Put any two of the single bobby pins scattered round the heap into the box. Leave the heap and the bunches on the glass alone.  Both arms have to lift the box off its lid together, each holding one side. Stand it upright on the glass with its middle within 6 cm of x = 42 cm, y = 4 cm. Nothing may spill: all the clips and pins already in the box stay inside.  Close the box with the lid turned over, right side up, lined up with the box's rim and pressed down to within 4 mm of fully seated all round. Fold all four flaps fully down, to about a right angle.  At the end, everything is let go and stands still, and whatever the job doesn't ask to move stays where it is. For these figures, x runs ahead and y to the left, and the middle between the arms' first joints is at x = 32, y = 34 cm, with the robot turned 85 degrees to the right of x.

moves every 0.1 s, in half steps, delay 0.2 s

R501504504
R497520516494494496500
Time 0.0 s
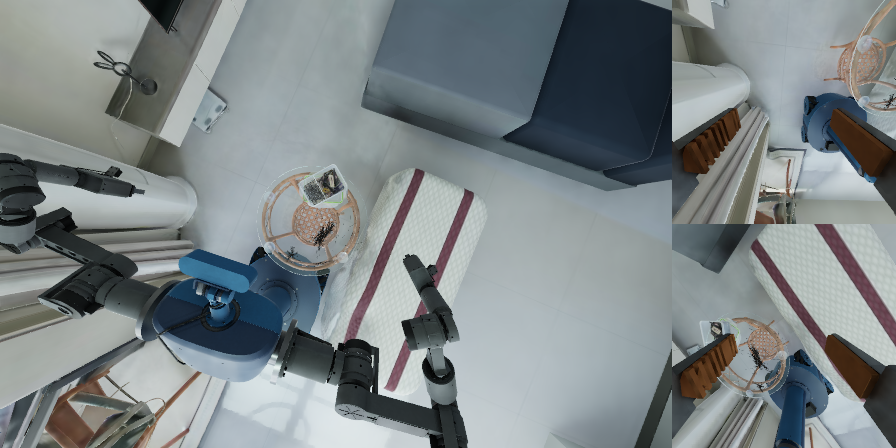C588 R563695221506596528548522415068 L330696284503600502595497470068

R496540533489488493500
R491562549485482492500
R484584560482478491500
R473606564480474490500
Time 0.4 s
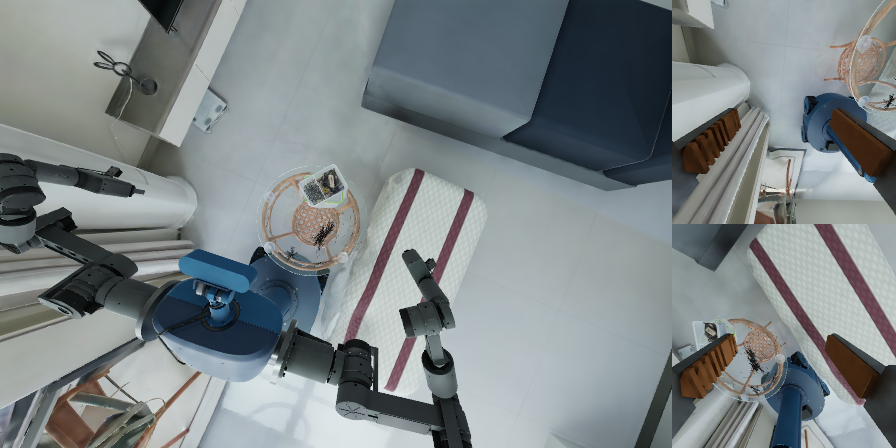C588 R564702228508597524554516417068 L330696284503600502595497470068

R458628564480468490500
R440648560479462494500
R419664548480460498500
R401670532482458502500
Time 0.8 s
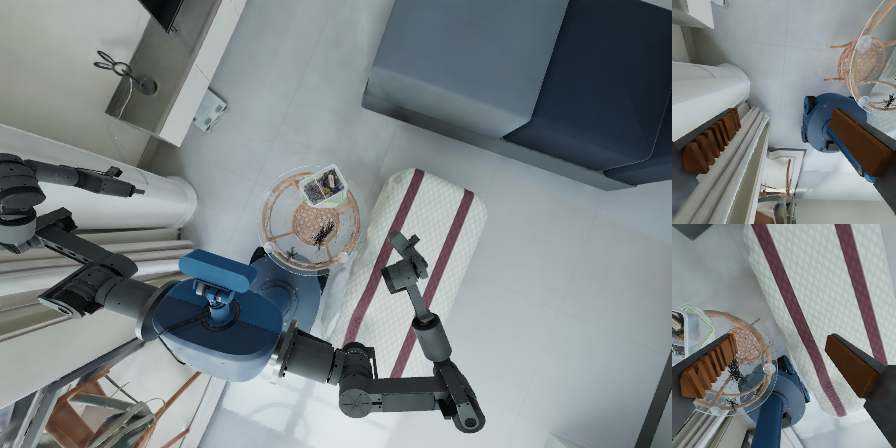C588 R559723240511598514569502427068 L330696284503600502595497470068

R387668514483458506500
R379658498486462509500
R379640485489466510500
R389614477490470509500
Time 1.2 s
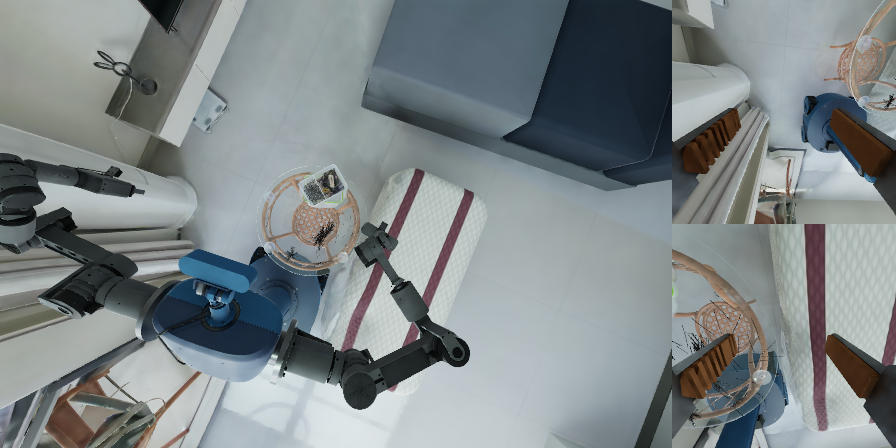C588 R541757247508600505587496450068 L330696284503600502595497470068

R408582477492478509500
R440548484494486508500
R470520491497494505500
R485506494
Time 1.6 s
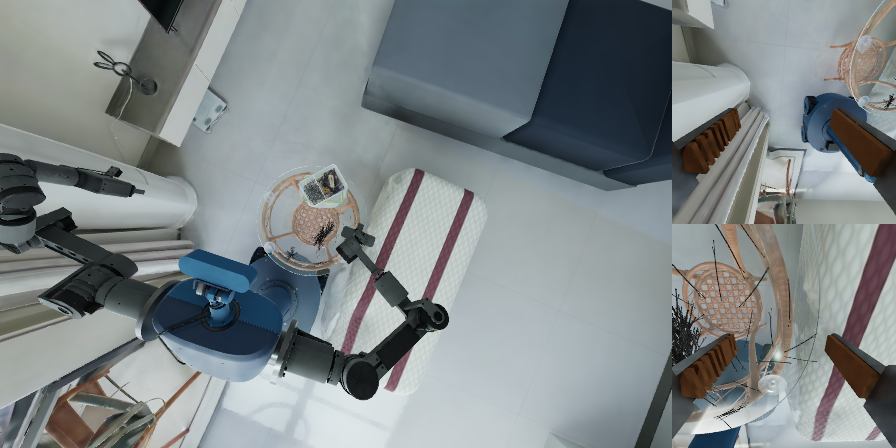C588 R523778244502600501594498467068 L330696284503600502595497470068

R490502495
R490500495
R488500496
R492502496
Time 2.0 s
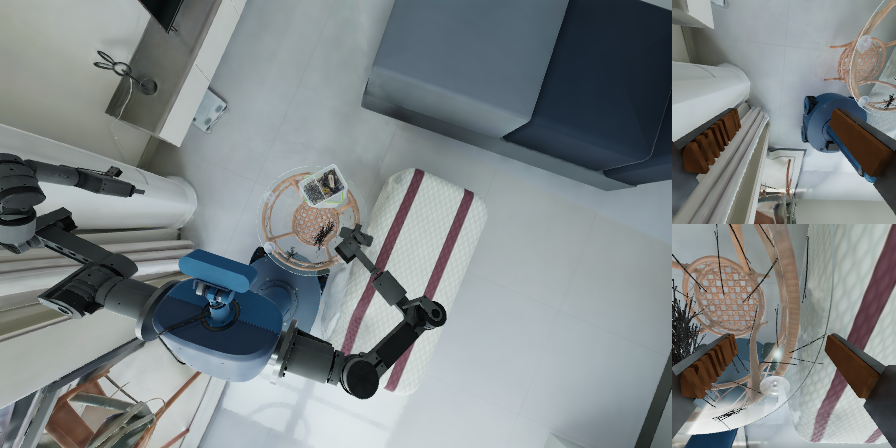C588 R522779244501600501595499468068 L330696284503600502595497470068

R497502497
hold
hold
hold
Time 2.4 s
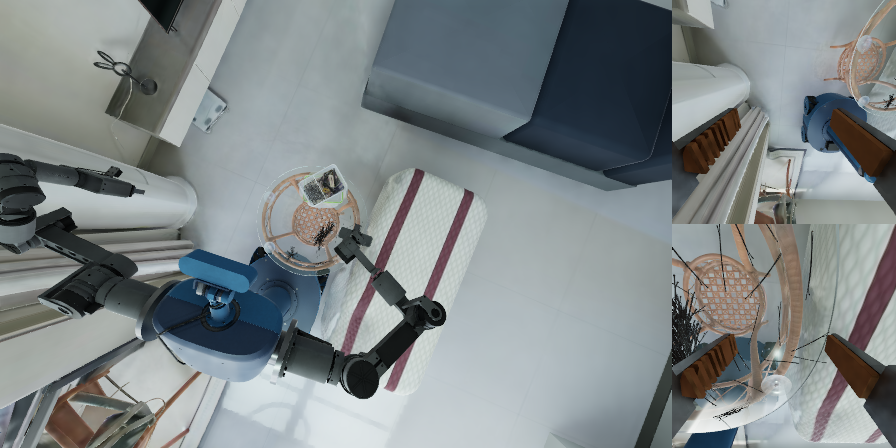C588 R521779243501600500595499469068 L330696284503600502595497470068

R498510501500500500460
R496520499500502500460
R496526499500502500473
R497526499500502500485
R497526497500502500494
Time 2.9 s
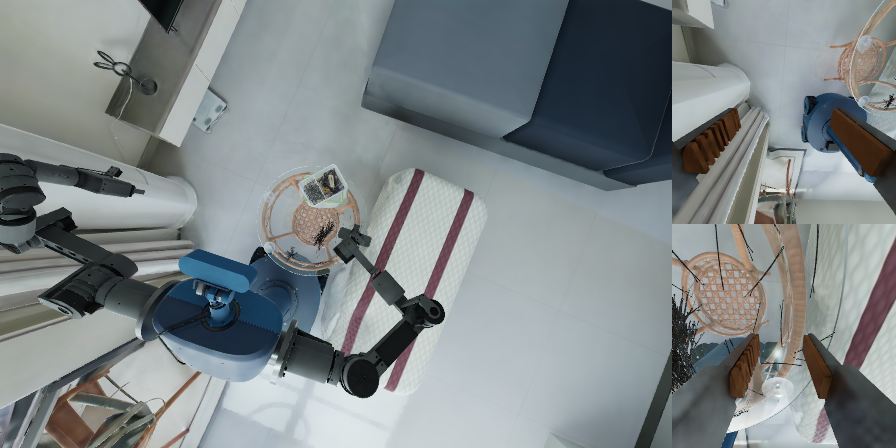C588 R520782243501600500595499468028 L330696284503600502595497470068

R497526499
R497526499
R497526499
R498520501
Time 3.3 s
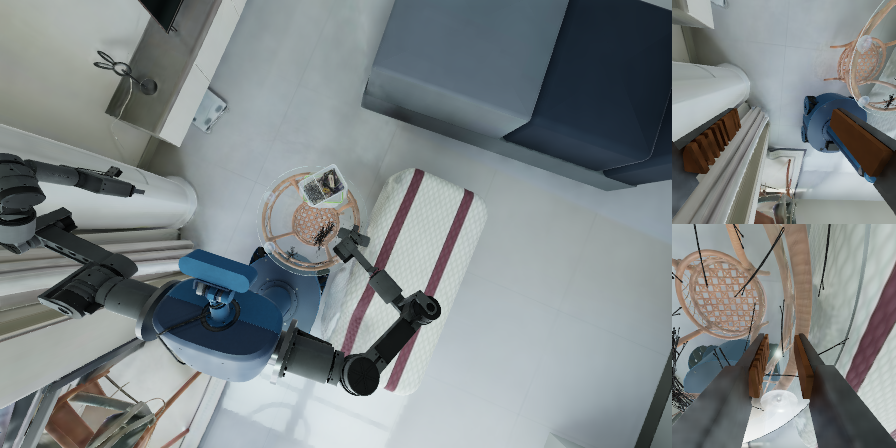C588 R520787243501600500594499467019 L330696284503600502595497470068

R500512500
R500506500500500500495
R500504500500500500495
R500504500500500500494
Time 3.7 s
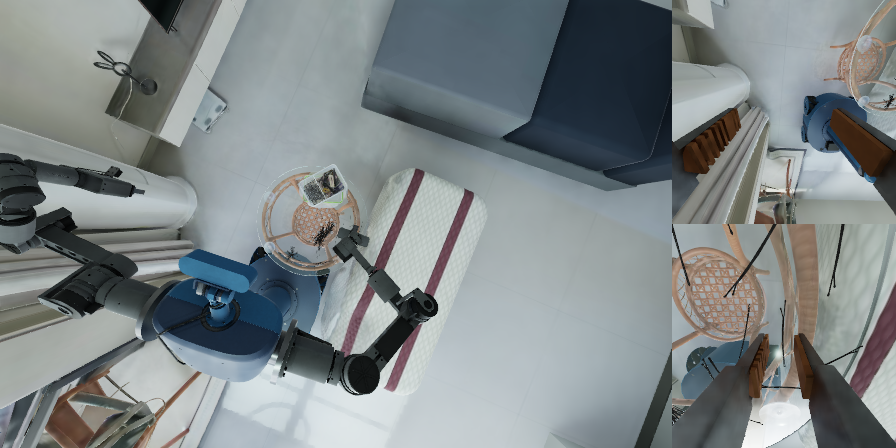C588 R519791243501600500594499466017 L330696284503600502595497470068

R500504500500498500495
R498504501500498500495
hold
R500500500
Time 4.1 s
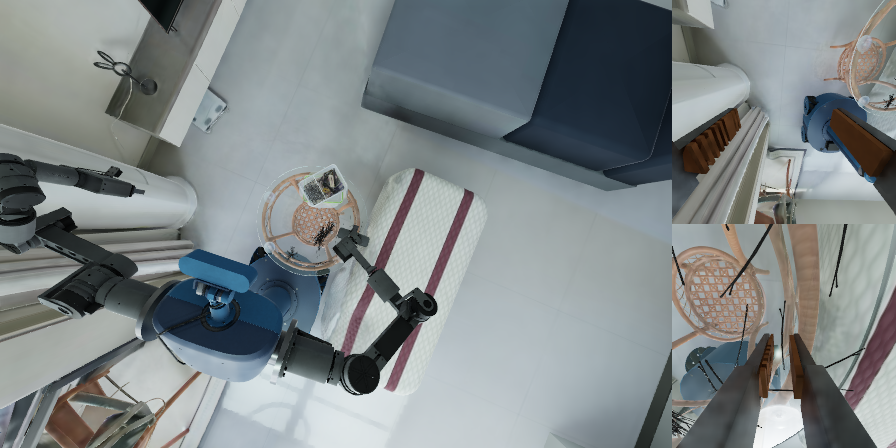C588 R520792243501600500594499467010 L330696284503600502595497470068

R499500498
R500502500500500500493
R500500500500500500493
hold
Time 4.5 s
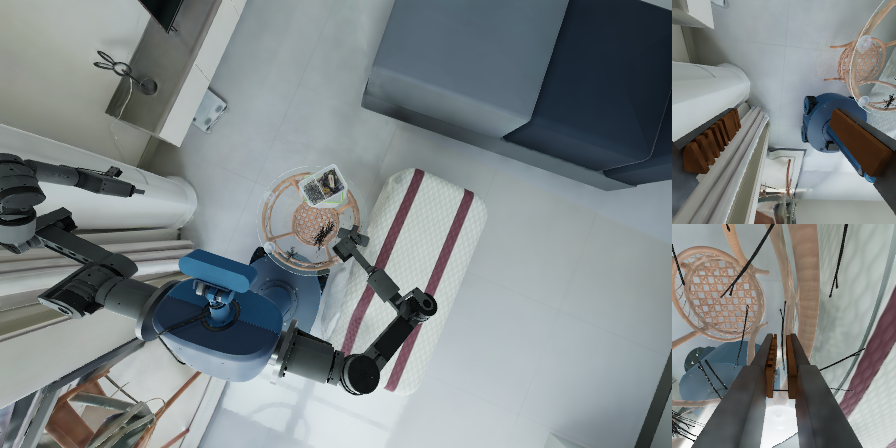C588 R520792243501600500594499467004 L330696284503600502595497470068

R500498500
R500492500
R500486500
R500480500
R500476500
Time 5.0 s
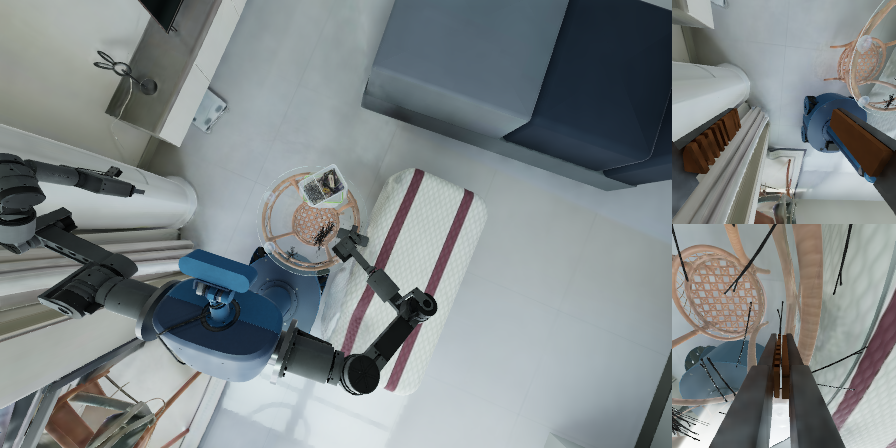C588 R519791243501600500595499468001 L330696284503600502595497470068

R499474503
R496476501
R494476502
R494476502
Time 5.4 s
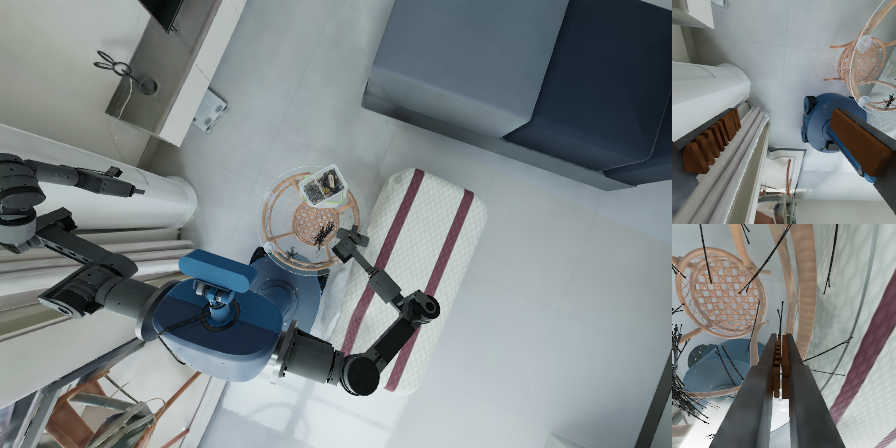C588 R518786243501600500595499468001 L330696284503600502595497470068

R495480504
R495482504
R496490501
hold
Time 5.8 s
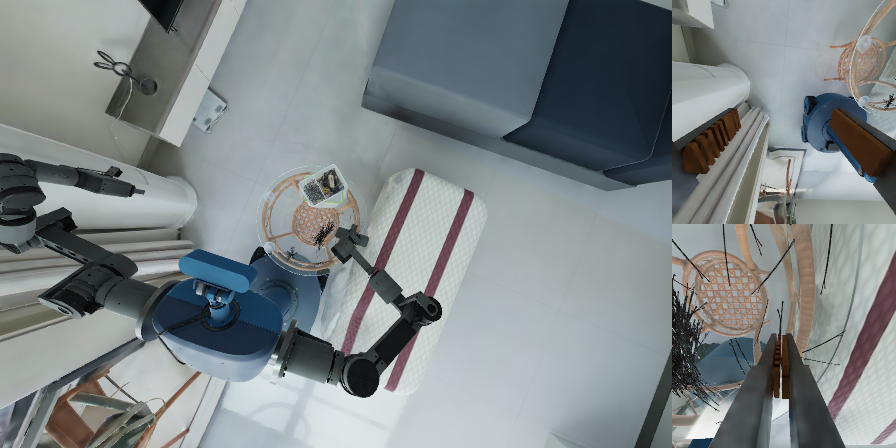C588 R518782243501600500595499467001 L330696284503600502595497470068

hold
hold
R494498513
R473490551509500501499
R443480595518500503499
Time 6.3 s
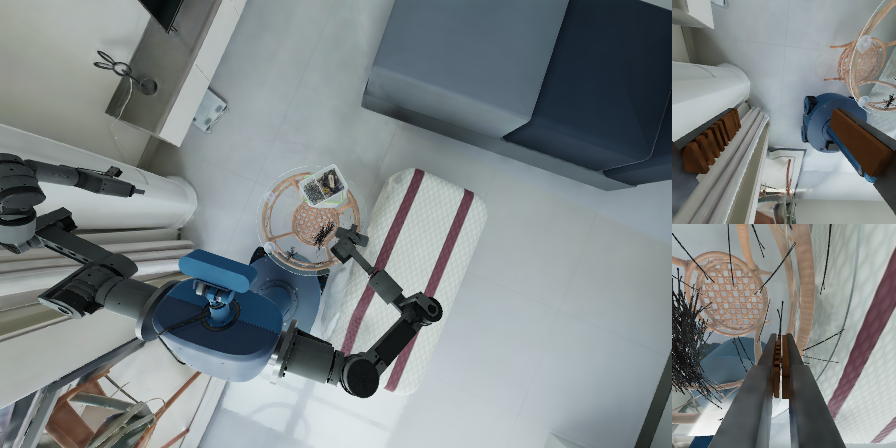C588 R517781244501600500594499467001 L330696284503600502595497470068

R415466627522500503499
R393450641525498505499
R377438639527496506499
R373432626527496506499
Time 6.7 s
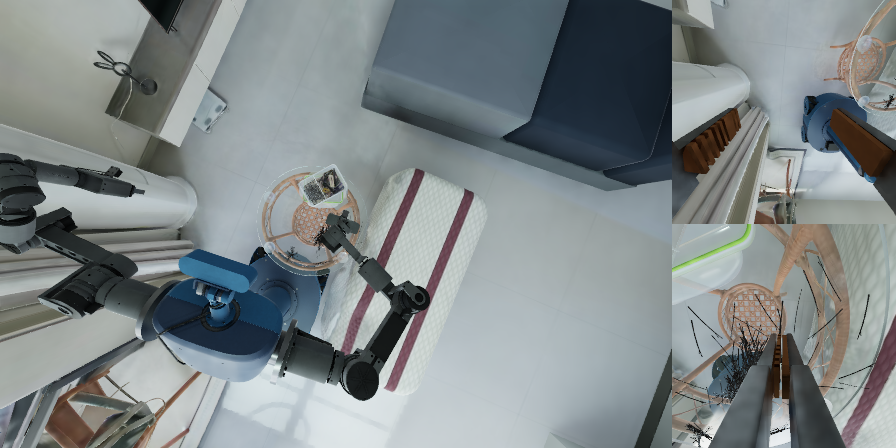C588 R504776264499599512594505467001 L330696284503600502595497470068

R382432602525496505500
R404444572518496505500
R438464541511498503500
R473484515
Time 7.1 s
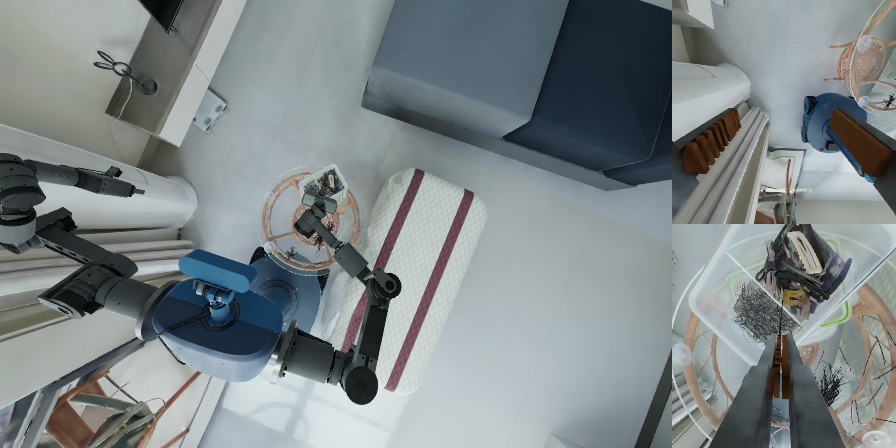C588 R481763289495595530594514470001 L330696284503600502595497470068

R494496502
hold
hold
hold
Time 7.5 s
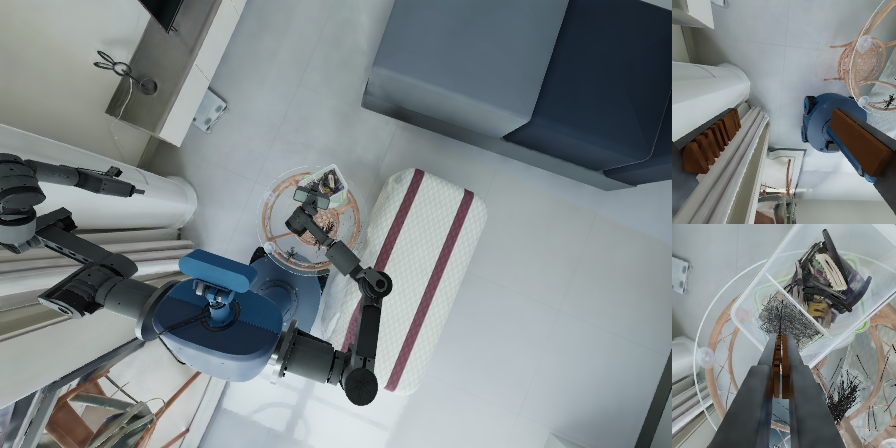C588 R475760292494594533594516471001 L330696284503600502595497470068

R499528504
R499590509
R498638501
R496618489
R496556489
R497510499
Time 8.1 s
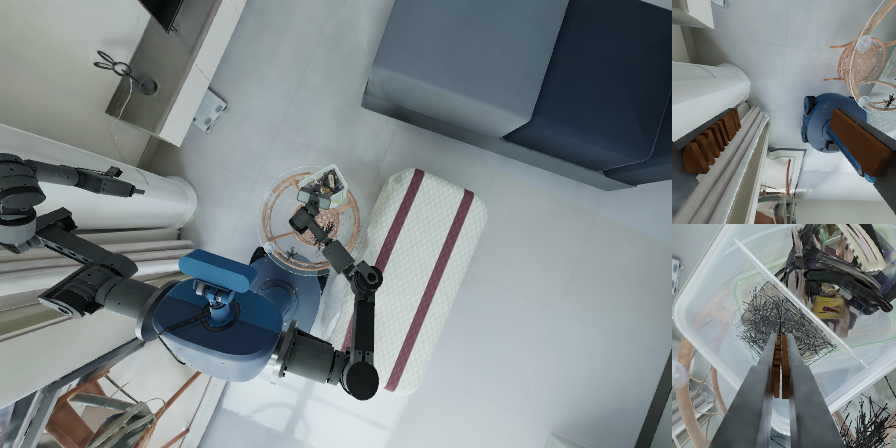C588 R476778293495594533594516471001 L330696284503600502595497470068

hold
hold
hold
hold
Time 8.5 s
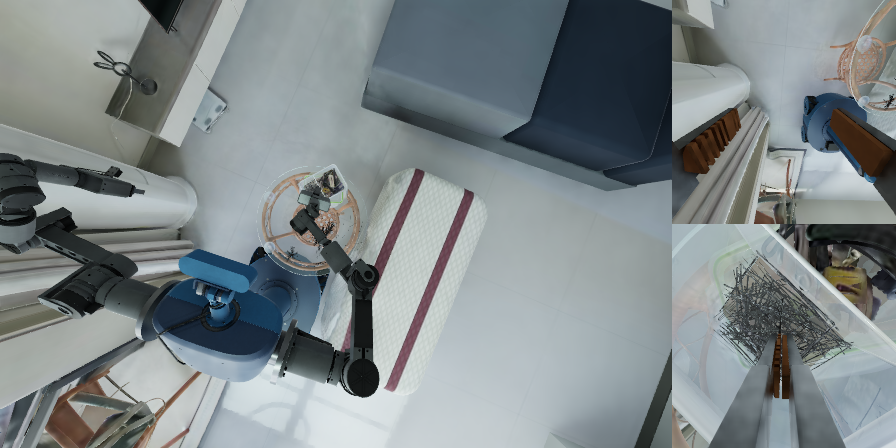C588 R475783292495594533594516471001 L330696284503600502595497470068

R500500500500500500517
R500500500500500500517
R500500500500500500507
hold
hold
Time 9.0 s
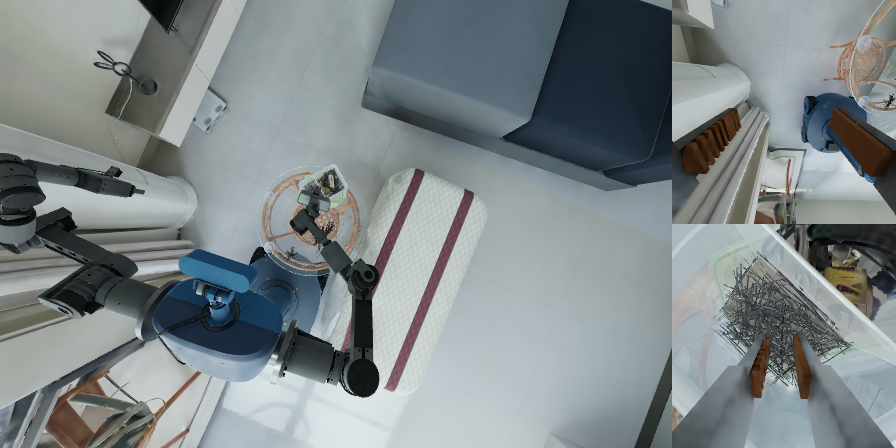C588 R475783292494594533594516471017 L330696284503600502595497470068

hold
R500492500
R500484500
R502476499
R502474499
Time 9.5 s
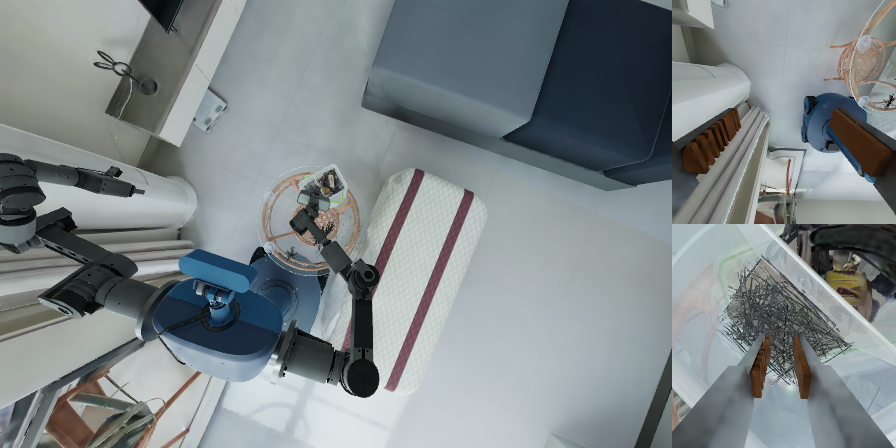C588 R475781293494594533595516472017 L330696284503600502595497470068

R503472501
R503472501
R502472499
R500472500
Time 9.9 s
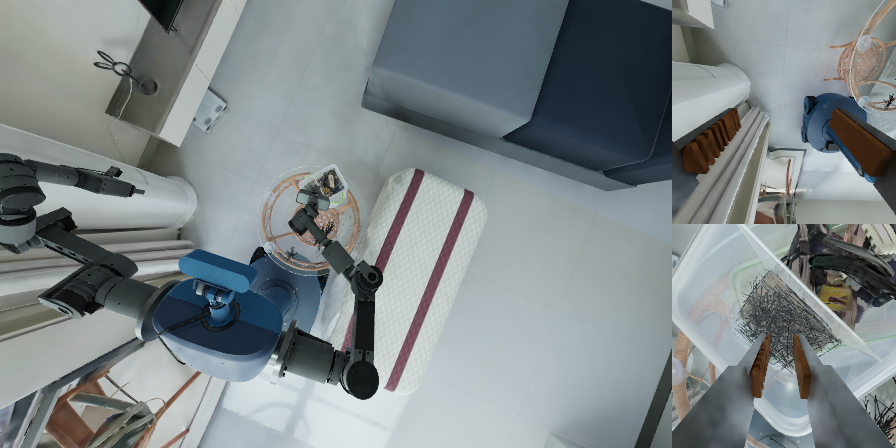C588 R475776293494594533595516472017 L330696284503600502595497470068

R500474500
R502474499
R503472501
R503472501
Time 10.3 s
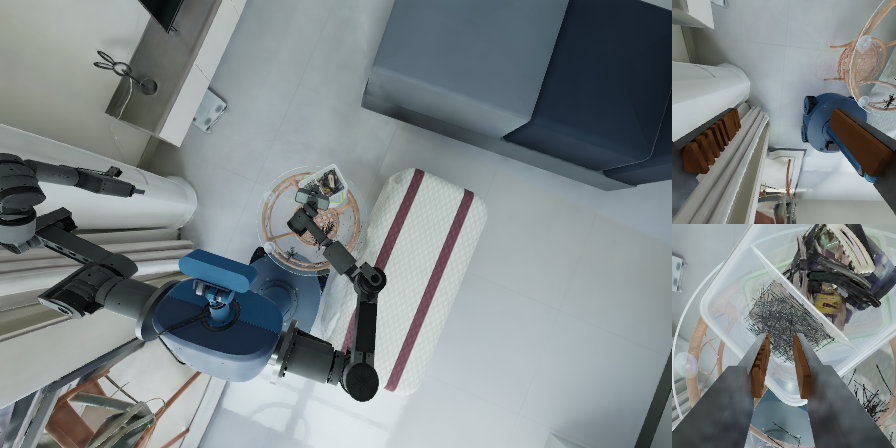C588 R475770293494594533595516472017 L330696284503600502595497470068

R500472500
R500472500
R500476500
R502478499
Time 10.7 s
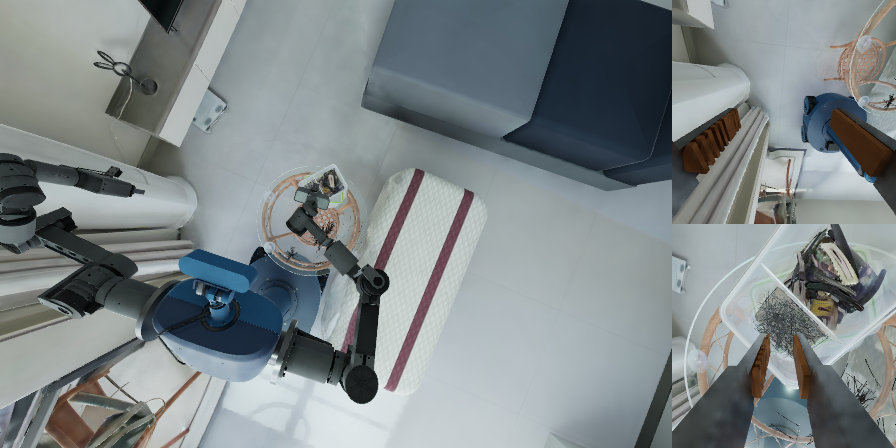C588 R475764293494594533595516472017 L330696284503600502595497470068

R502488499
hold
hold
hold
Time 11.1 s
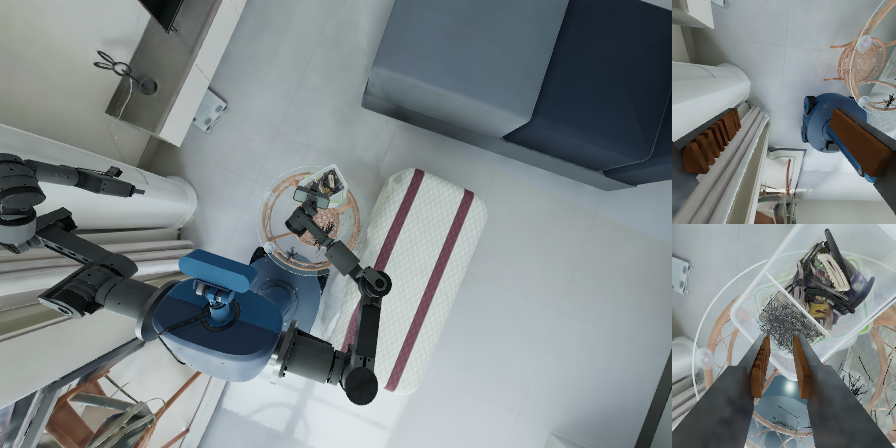C588 R475760293494594534595516472017 L330696284503600502595497470068

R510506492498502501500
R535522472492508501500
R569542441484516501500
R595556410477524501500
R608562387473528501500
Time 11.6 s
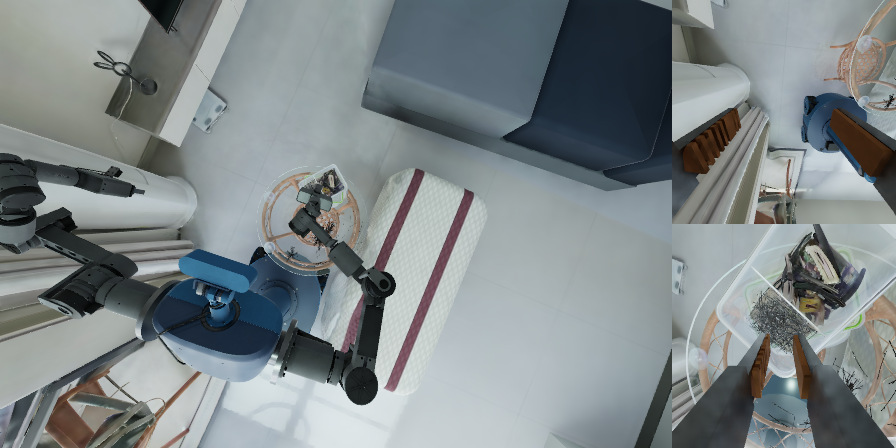C588 R480763289495595530593515467017 L330696284503600502595497470068

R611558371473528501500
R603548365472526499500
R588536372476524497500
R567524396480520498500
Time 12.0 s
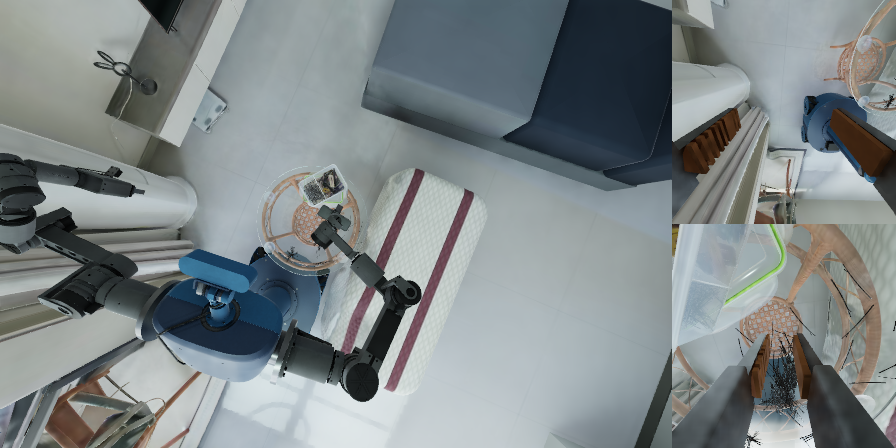C588 R501775264499599512585508447017 L330696284503600502595497470068

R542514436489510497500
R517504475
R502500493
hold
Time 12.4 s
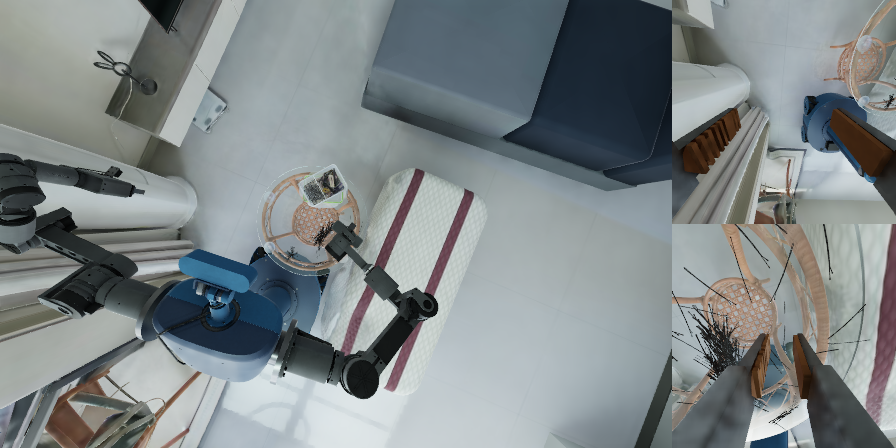C588 R512779246500600501578500438017 L330696284503600502595497470068

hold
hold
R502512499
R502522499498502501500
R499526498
